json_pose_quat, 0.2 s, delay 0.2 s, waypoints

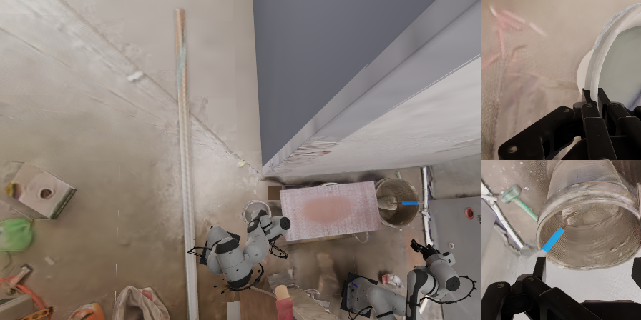R 351 -531 519, 51 -1 -86, -1 100 -2, 89. L 179 273 187, -10 14 -98, 82 58 0, 8. Camera 94 665 2283, 20 -6 -98, 31 -94 12
{"right": {"position": [0.351, -0.531, 0.519], "rotation": [0.264, -0.006, 0.964, -0.009], "gripper": 0.089}, "left": {"position": [0.179, 0.273, 0.187], "rotation": [0.078, -0.457, -0.885, -0.039], "gripper": 0.008}}

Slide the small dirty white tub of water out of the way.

{"left": {"position": [0.175, 0.273, 0.174], "rotation": [0.079, -0.464, -0.881, -0.041], "gripper": 0.050}}
